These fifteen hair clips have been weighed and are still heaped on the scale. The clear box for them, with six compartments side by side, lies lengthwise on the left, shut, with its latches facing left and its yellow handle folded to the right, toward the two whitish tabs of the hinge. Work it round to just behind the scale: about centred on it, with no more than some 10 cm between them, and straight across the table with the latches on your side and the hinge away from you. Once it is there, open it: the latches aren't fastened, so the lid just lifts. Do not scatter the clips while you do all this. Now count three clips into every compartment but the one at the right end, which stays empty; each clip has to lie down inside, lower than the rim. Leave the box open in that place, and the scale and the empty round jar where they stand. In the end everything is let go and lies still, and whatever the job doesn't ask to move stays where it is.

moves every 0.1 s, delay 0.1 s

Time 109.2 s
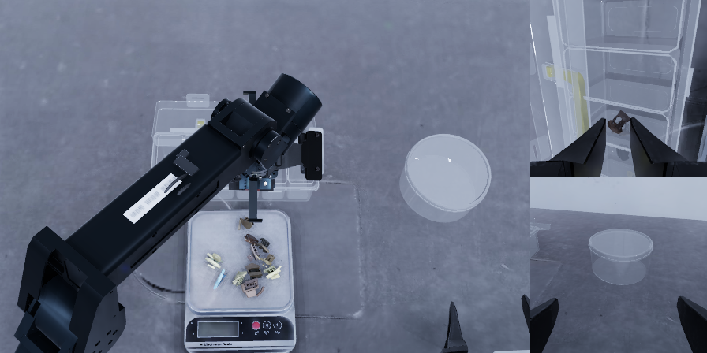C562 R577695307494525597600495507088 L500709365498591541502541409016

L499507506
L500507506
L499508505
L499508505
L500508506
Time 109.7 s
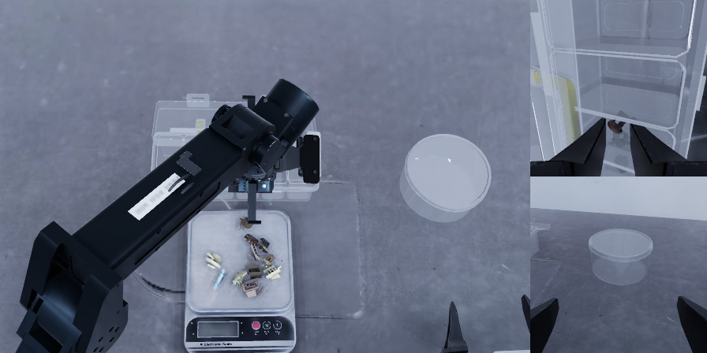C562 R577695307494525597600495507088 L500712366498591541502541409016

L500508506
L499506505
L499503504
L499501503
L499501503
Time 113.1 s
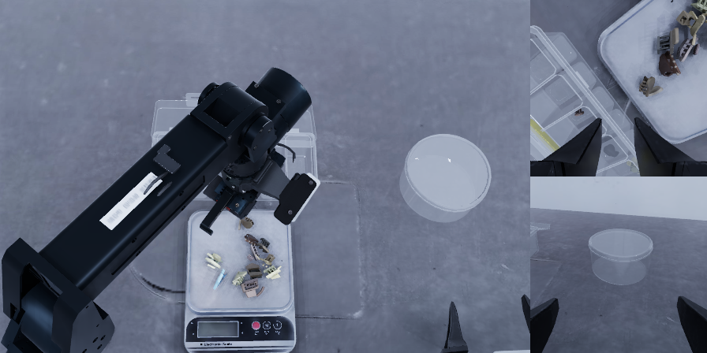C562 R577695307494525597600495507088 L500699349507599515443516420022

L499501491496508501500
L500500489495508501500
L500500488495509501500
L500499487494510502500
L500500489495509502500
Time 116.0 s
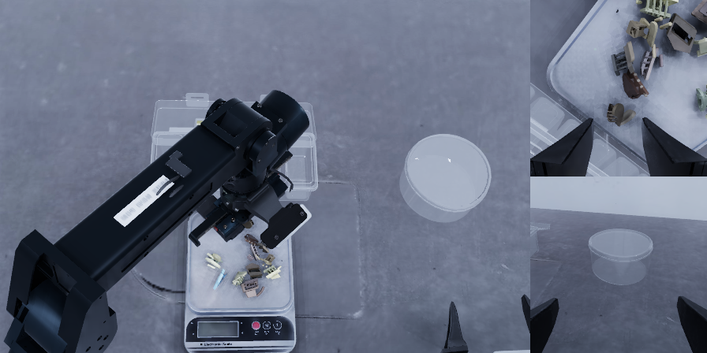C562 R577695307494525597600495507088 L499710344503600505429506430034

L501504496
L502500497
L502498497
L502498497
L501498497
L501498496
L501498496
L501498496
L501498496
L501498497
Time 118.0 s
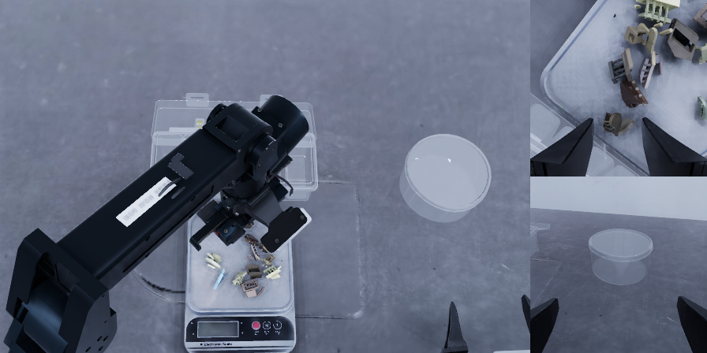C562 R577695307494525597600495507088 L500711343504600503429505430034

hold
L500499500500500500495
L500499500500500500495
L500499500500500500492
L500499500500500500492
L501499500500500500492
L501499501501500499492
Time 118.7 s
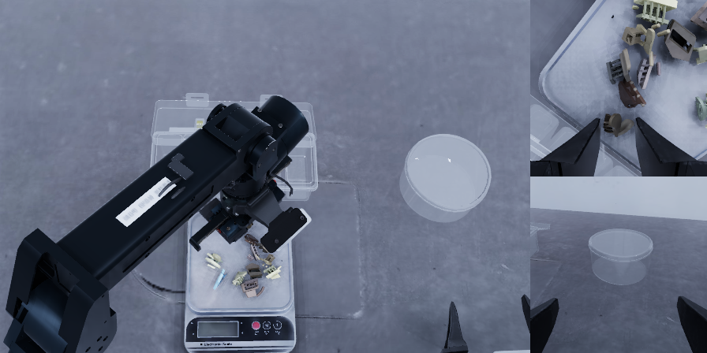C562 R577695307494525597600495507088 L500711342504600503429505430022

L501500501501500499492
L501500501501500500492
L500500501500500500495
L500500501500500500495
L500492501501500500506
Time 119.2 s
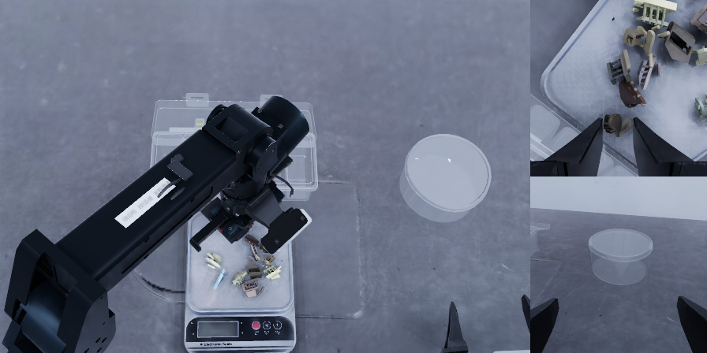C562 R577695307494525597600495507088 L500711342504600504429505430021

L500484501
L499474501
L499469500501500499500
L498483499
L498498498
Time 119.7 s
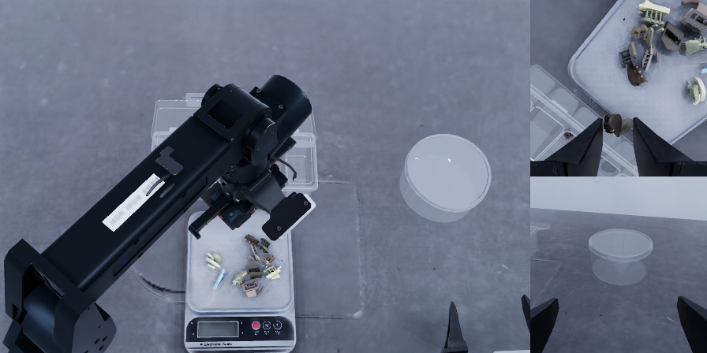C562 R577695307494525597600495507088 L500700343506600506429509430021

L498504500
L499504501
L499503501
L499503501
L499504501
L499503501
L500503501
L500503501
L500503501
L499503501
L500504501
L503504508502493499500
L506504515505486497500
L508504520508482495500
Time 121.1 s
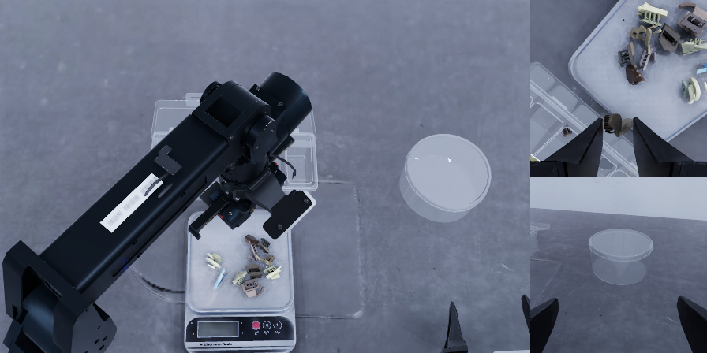C562 R577695307494525597600495507088 L501699344507599508435511425021

L508504522509480495500
L509501522509480495500
L509498522510480495500
L509500521510480495500
L509501522510480495500
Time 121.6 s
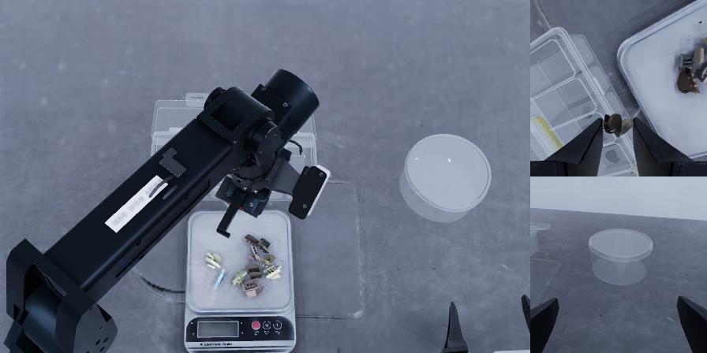C562 R577695307494525597600495507088 L504700352510597523461525411021

L509501522509480494500
L508502522509480494500
L508503522509479495500
L509503523510479495500
L508510521508483496500
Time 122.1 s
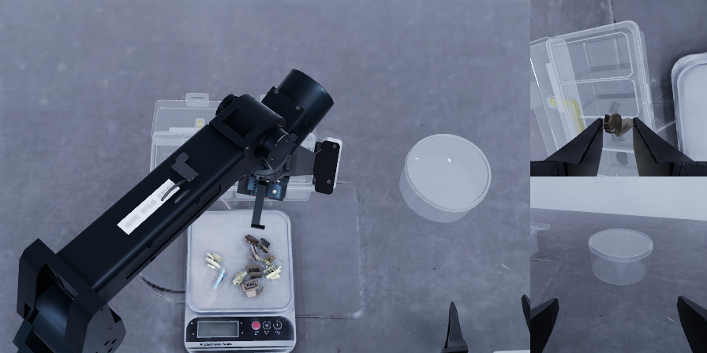C562 R577695307494525597600495507088 L507700359508592537489538408021

L506517521506486497500
L503521517503491499500
L501521513501495500500
L499517511
L499510510
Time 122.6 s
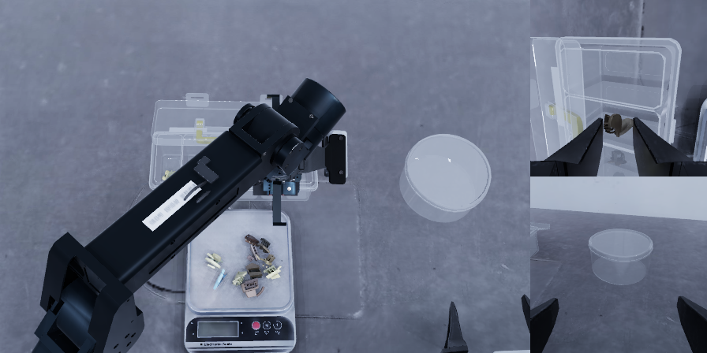C562 R577695307494525597600495507088 L509708364504591542503541409021

L500510508
L500512507501499501500
L500513507
L499511508
L499509508
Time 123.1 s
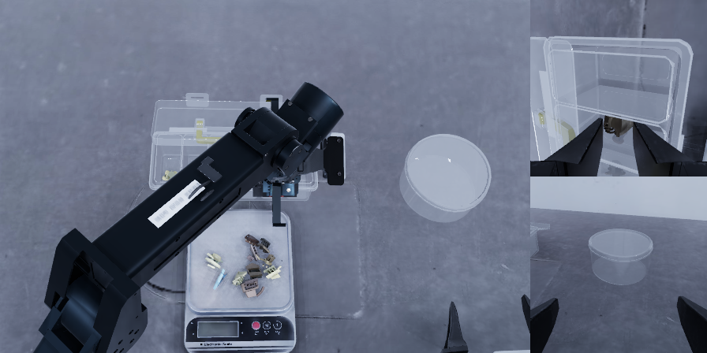C562 R577695307494525597600495507088 L509712365504591541503541409021

L499509508501500501500
L500509507
L499507505
L499504505
L499503505
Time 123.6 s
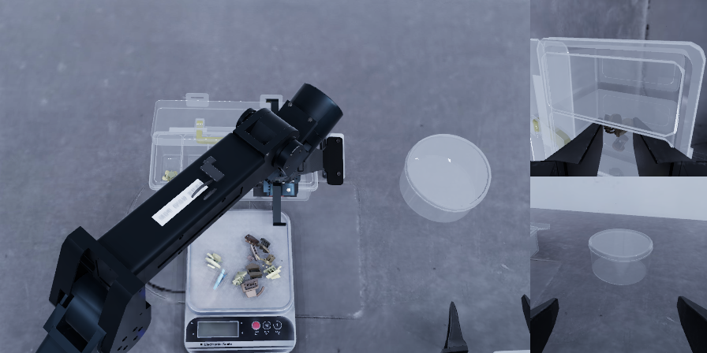C562 R577695307494525597600495507088 L509714366504591541504541409020

L499503504
L499504504
L499504504
L499504504
L499503504
L499504504
L499502503
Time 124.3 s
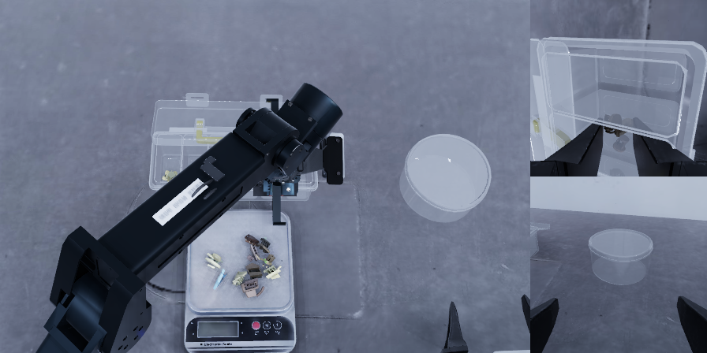C562 R577695307494525597600495507088 L509714366503591541503541409020

L499502503
L499502503
L499501503
L499501503
L499501503
L499501503
L499501503
L498502503
L498502503
L499502503500499501514
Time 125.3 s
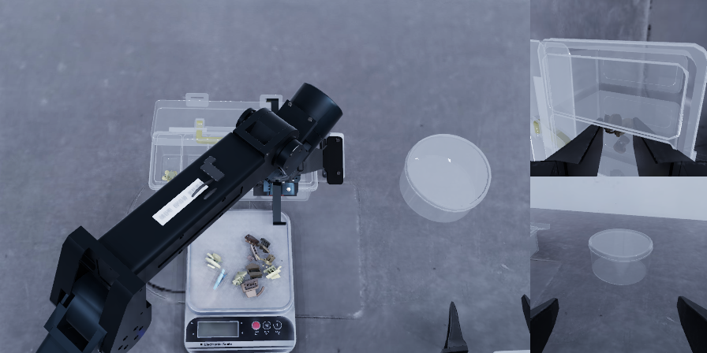C562 R577695307494525597600495507088 L509714367504591541503541409020

L499501503500499502506
L498501502
L498502501
L500488497502500499500
L501474494504500498500
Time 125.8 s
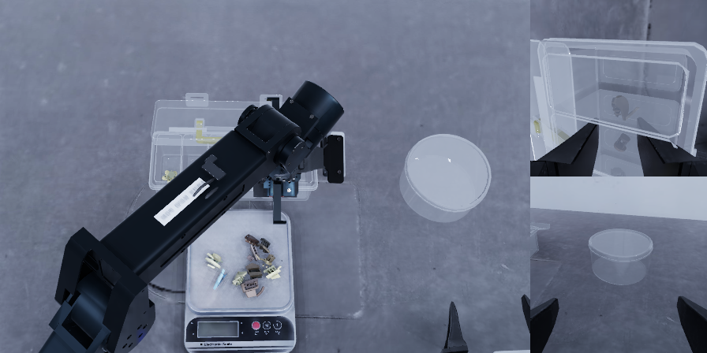C562 R577695307494525597600495507088 L509714366502592540503540408027

L500462489504501497500
L499459486504502497500
L491476480498506501500
L485492475492510504500
L482501471489512505500
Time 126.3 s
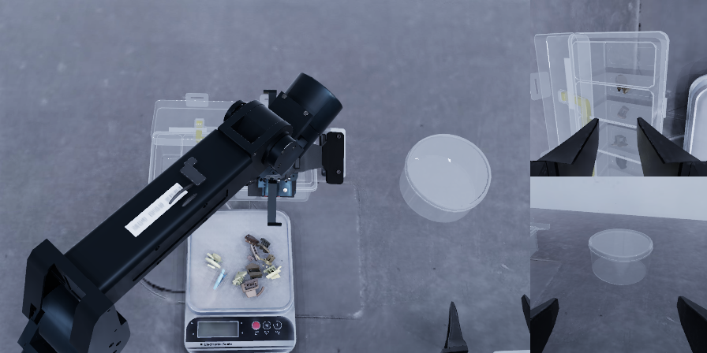C562 R577695307494525597600495507088 L507700358506592539497539408026

L482500472489513504500
L483498472490513504500
L483498471490513504500
L483499471489513504500
L482499472489513504500
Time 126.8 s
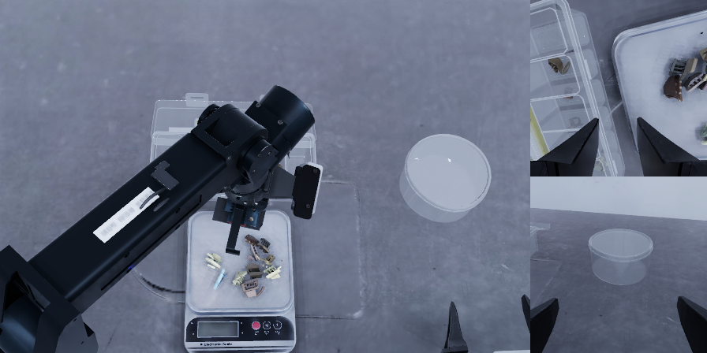C562 R577695307494525597600495507088 L499700345505598521479522405026

L489499482494509503500
L490499484494508502500
L490499482494508502500
L489498481493508502500
L493498489496506502500
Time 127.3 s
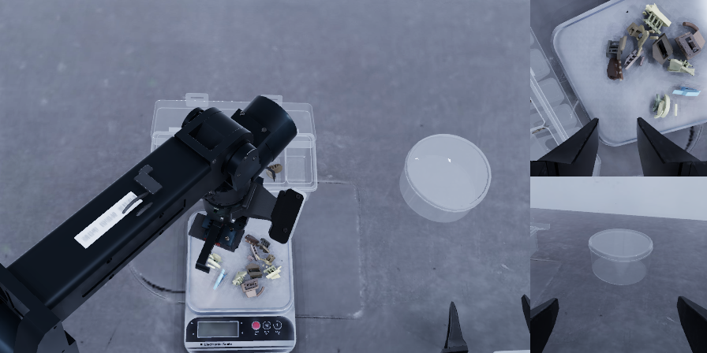C562 R577695307494525597600495507088 L493700335503600508464508407026

L494499491497505501500
L494499490497505501500
L494498490496504501500
L494498492497504501500
L494499492497504501500
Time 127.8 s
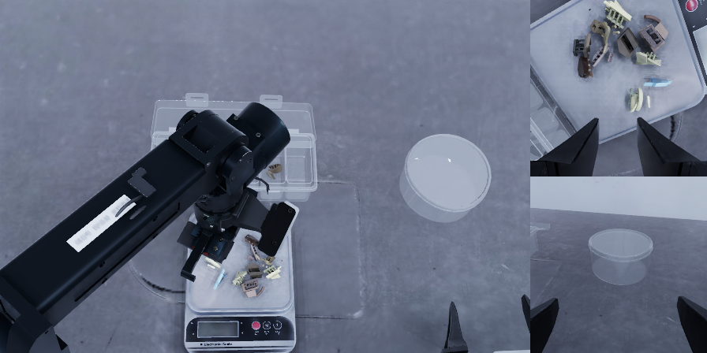C562 R577695307494525597600495507088 L491700332501600502458503409026

L495499492497504501500
L495499492497503501500
L496499494498503501500
L497498496
L498498498
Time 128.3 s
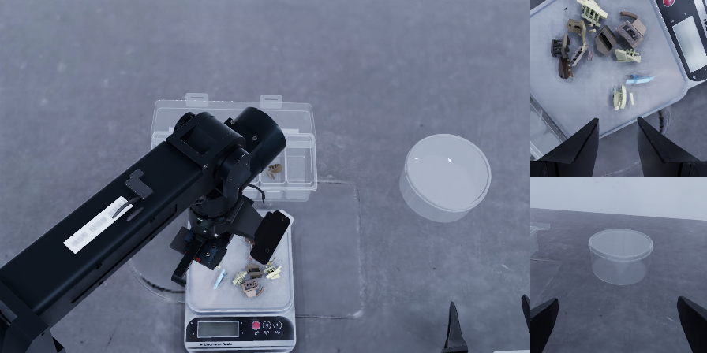C562 R577695307494525597600495507088 L489700329500600499454499411026

L499498498
L499499499
hold
hold
L499498499
L499499499
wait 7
L500509499500500500508
L500516499500500500508
L501518500500500499505
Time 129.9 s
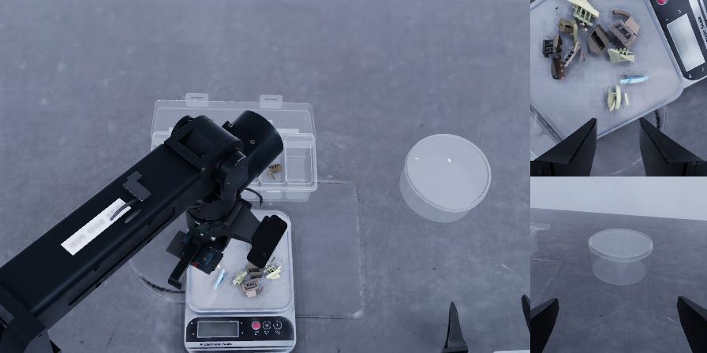C562 R577695307494525597600495507088 L488702328499600498454498411031

L502511501
L502508502
L502508502
L502509501
L502508501
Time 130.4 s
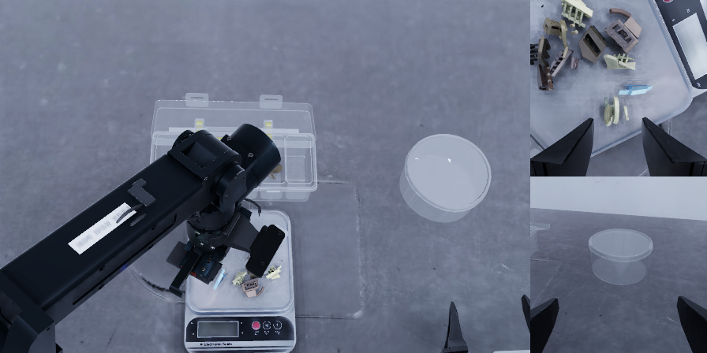C562 R577695307494525597600495507088 L488707328500600498454498411034

L502508501
L502508501
L501508501
L501505501
L501502501
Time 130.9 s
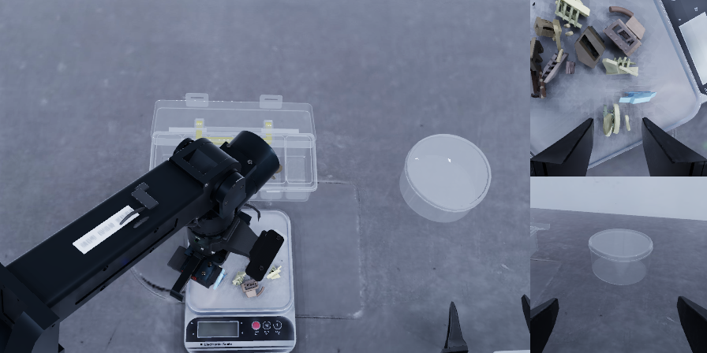C562 R577695307494525597600495507088 L488711328500600498454499411034

L501501501
L501501501
L501501501
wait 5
L501501501500500500495
L501501500500500501495
L500501500500500501492
L500500500500500500492
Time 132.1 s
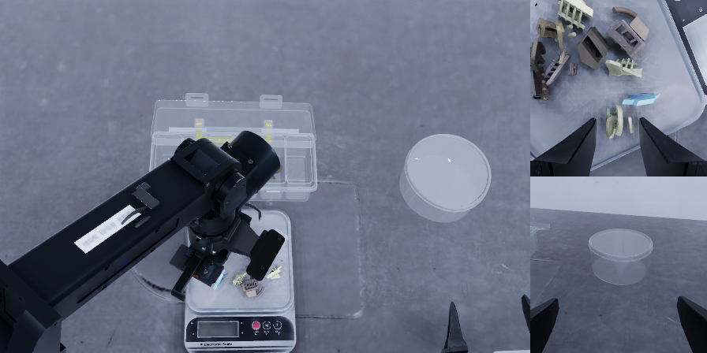C562 R577695307494525597600495507088 L489711328500600499454499411028

L499500499500500500492
L500500499500500501492
L500500500500500501492
L499500500500500501492
L499500499500500501495
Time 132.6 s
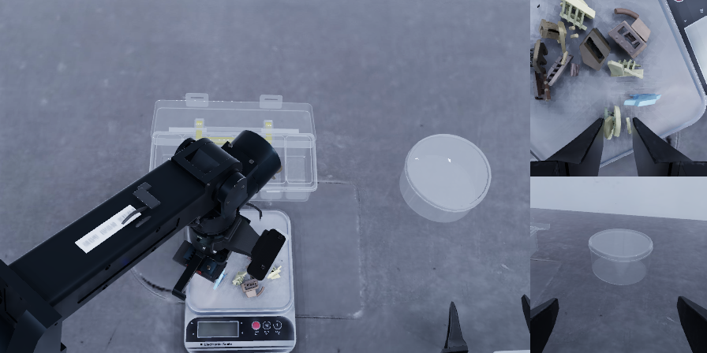C562 R577695307494525597600495507088 L489711328501600499453499411020

L499500499500500501495
L499492499500500501506
L499483499
L498472498
L497466497
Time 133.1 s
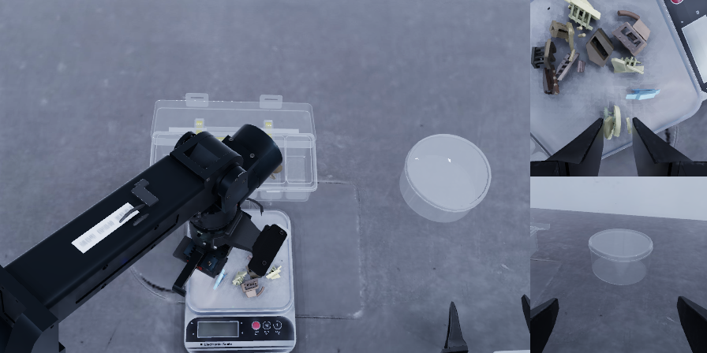C562 R577695307494525597600495507088 L489705329501600499453500411020

L497477497
L497491497
L498498497
L499499498
hold
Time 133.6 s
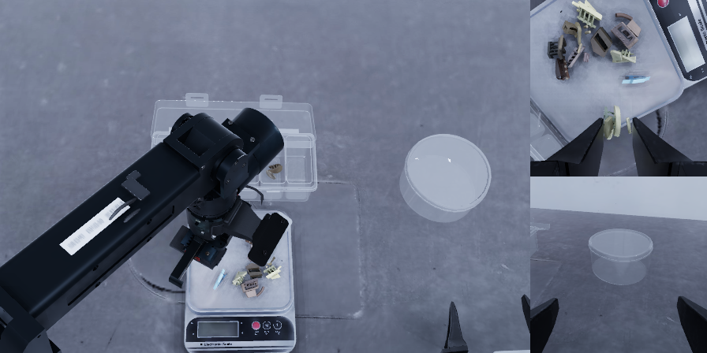C562 R577695307494525597600495507088 L489700329500600499453499412020

hold
L493499511501495500500
L487500522502490499500
L483501530502486498500
L483502531502485498500
L485501531502485498500
L487501530502486497500
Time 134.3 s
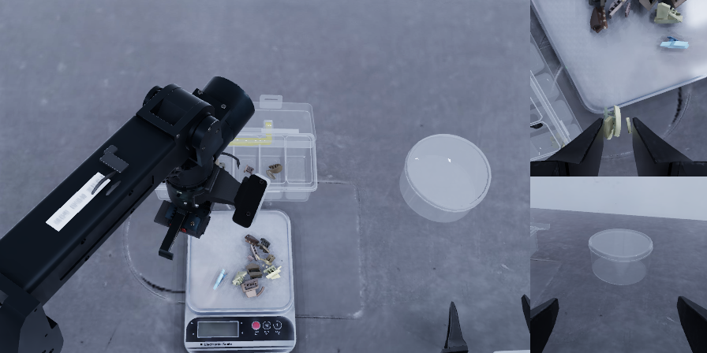C562 R577695307494525597600495507088 L482700340502600502469503405020

L485501530502486498500
L484501530502486498500
L484502529502485498500
L484502529502485498500
L487507526501487498500
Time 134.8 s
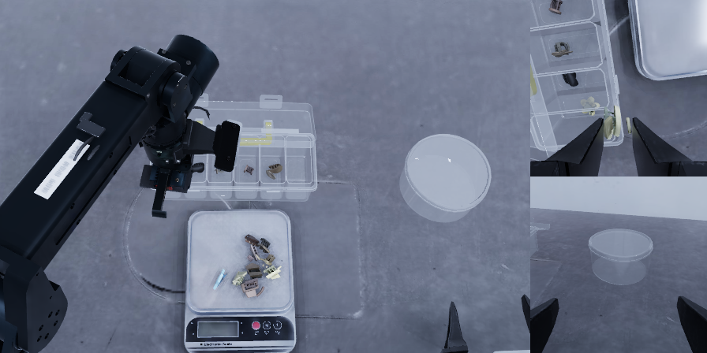C562 R577695307494525597600495507088 L474700357505599509493509401020

L489513523499489499500
L494511513499494499500
L498514504498497500500
L502516501498499500500
L501518501
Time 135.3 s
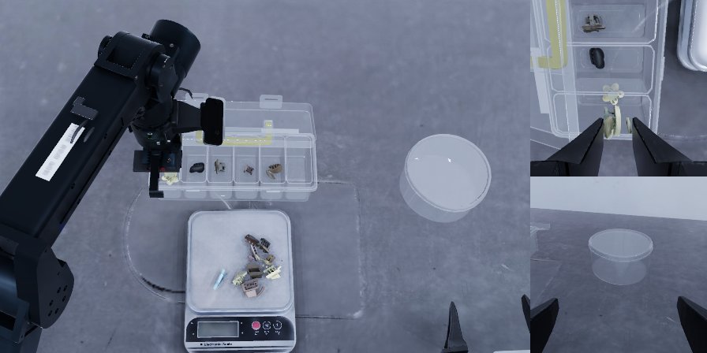C562 R577695307494525597600495507088 L471705362505600508502508400020

L501514500498499500500
L501510501
L501510501499499500500
L501511501
L501511501499499501500
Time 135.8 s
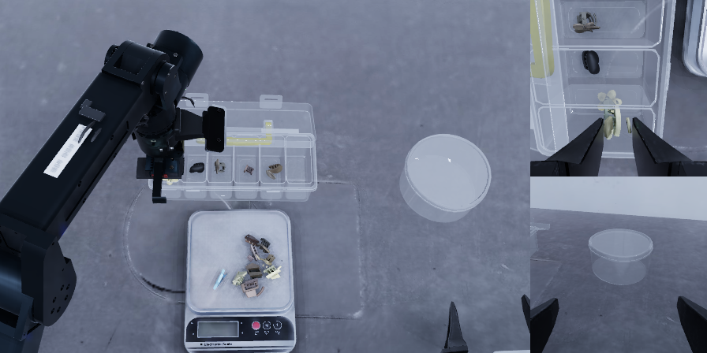C562 R577695307494525597600495507088 L471710362504600505502505400020

L501511501
L501510500499499501500
L500508501
L500506500
L500504500
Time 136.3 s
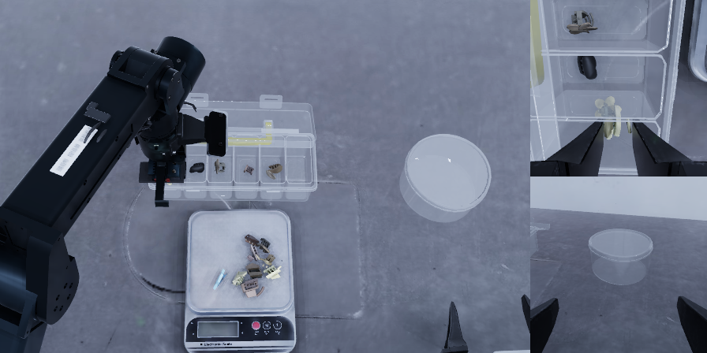C562 R577695307494525597600495507088 L471714362504600504502504400020

L500502501
hold
L500502501
L500502501
L500502501
hold
L500502500
hold
L500502501
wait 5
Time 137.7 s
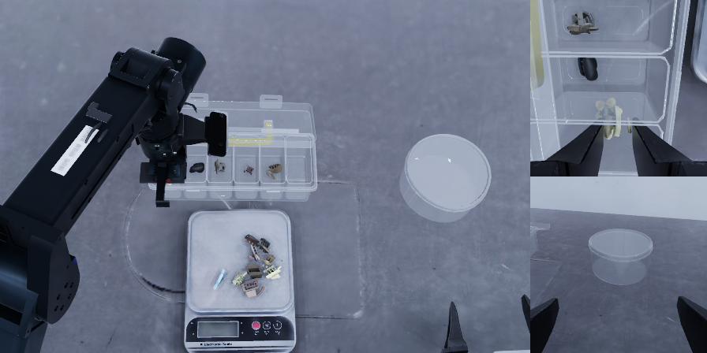C562 R577695307494525597600495507088 L471714362504600504503504400020

hold
hold
hold
L500500500499500500514
L500500500499500500506
L499499498
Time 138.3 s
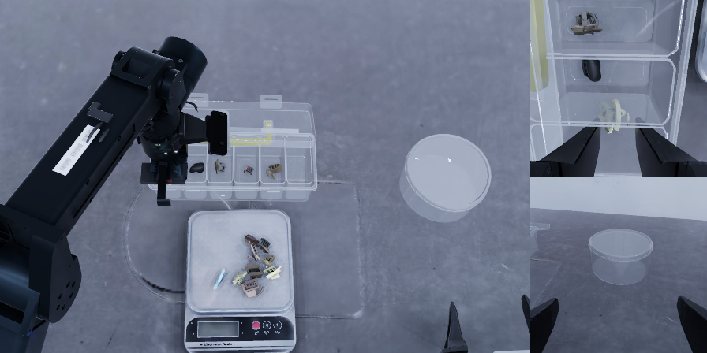C562 R577695307494525597600495507088 L472714363503600505503505400028

L499499498
L500484498501500499500
L500470499503500498500
L503462491504502498500
L505461483504504498500
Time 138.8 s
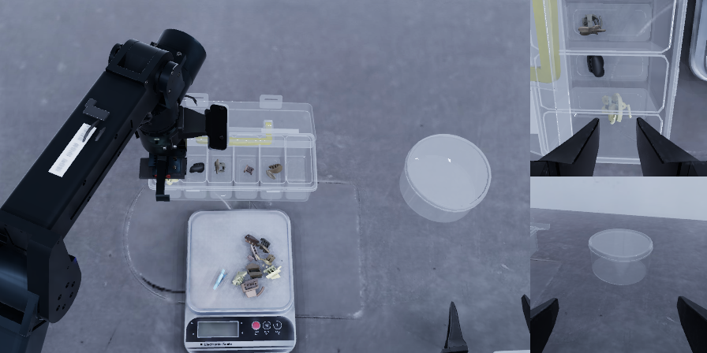C562 R577695307494525597600495507088 L472708363504600507503507400026

L511476474501507500500
L514492469499509501500
L515499467498510502500
L515497469499510501500
L514495471499510501500
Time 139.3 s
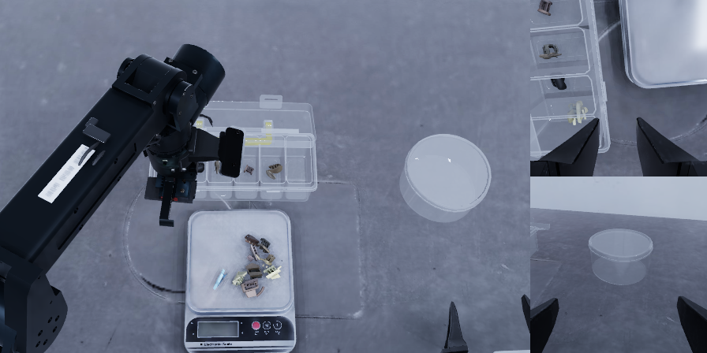C562 R577695307494525597600495507088 L478701348504600505490505401026

L514496470498510502500
L514497469498510502500
L514497468499510501500
L512496471499510501500
L511496476499508501500
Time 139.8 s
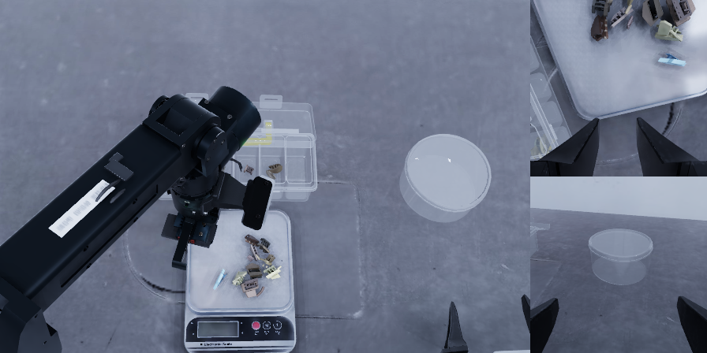C562 R577695307494525597600495507088 L486700333502600502475502403026

L508497481499507501500
L503498488499504501500
L501497489499503501500
L501497489499503501500
L503497488499504500500
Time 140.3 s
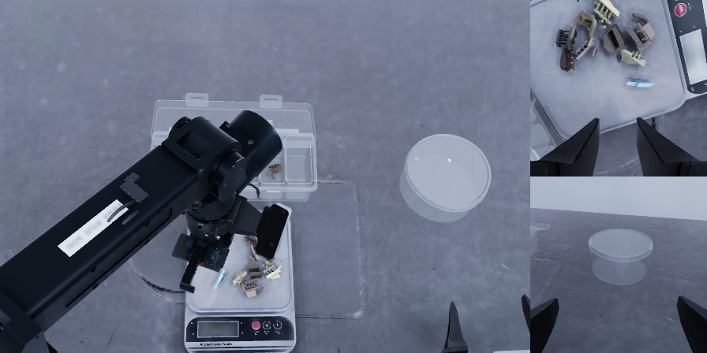C562 R577695307494525597600495507088 L489700328501600500469500405026

L502497489500503500500
L502497491500503500500
L503496492
L502497492500503500500
L501497493
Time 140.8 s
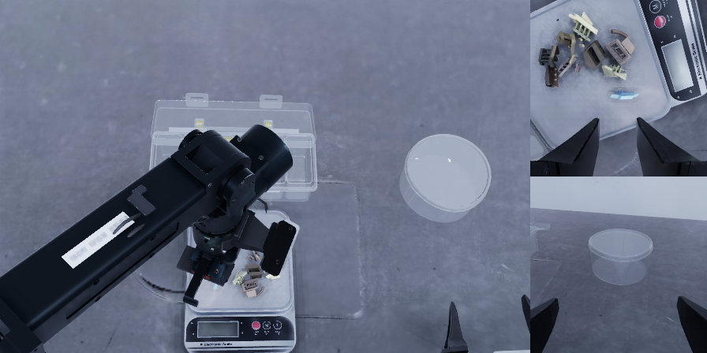C562 R577695307494525597600495507088 L491700323500600499464499407026

L500497495
L499497498
L498497499
L498497499
L498497499
L499497499
L499497499
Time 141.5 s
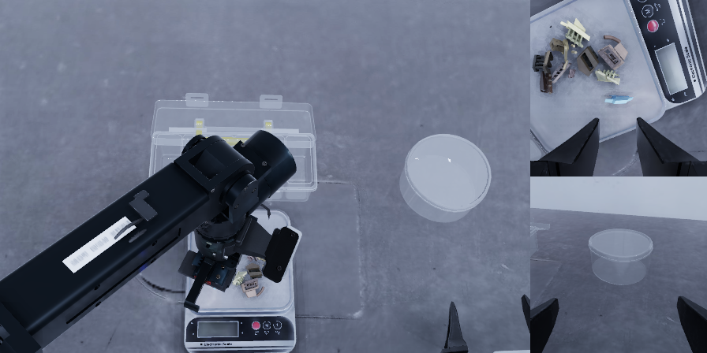C562 R577695307494525597600495507088 L491700322500600499463499407026

L499497500
L499498499
L499498499
L499498499
L499498499
L499498499
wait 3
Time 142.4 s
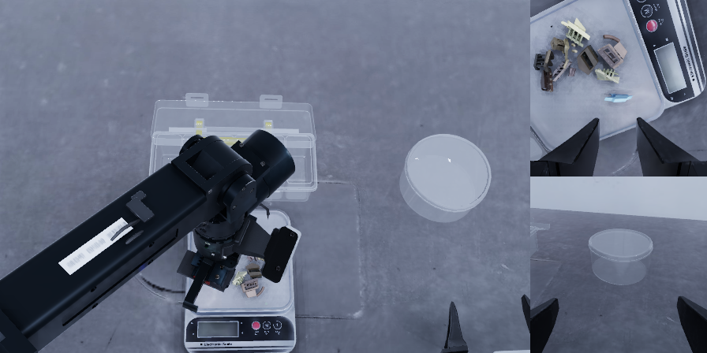C562 R577695307494525597600495507088 L491700322500600499463500407026

hold
L500506500499497500513
L500512499499493500513
L501516500500492500507
L502516501500493500500
L502513501501495499500
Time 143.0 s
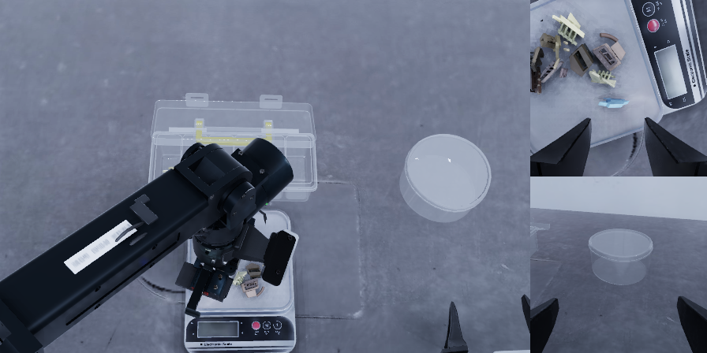C562 R577695307494525597600495507088 L490704321499600498470498405038

L502511501
L502509502
L503507502
L502508501
L502509501
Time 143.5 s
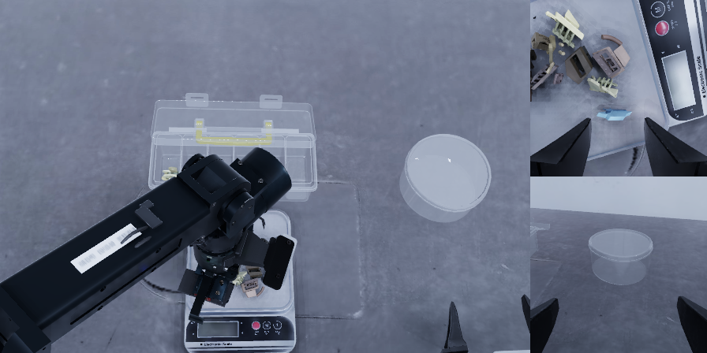C562 R577695307494525597600495507088 L490709321500600499471499404038

L502509501
L502506502
L502503501
L502502501
L501502501
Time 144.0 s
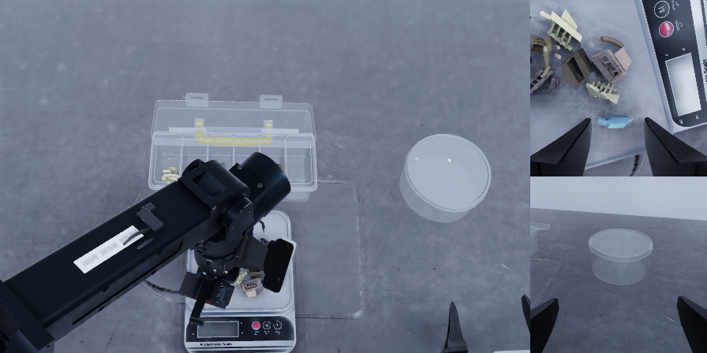C562 R577695307494525597600495507088 L491711322500600499472499404038

L501502501
L501502501
L501502501
L501502501
L501502501
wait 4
L500500500500500500495
L500500500500500500495
L500500500500500500492
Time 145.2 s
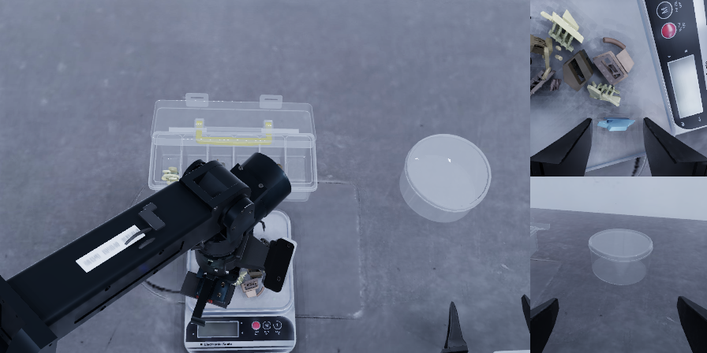C562 R577695307494525597600495507088 L491711322500600499472499404034

L500500500500500500492
L500499500500500500492
L500500500500500500492
L500500500500500500492
L500500500500500500492
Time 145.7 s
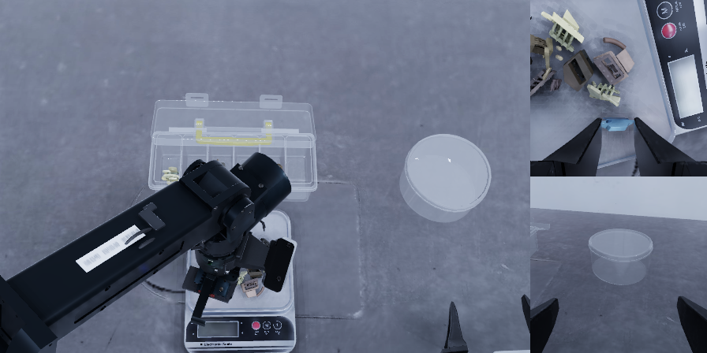C562 R577695307494525597600495507088 L491711322500600499472499404021

L500500500500500500492
L500500500500500500495
L500500500500500500495
L500491500500500500506
L500482500
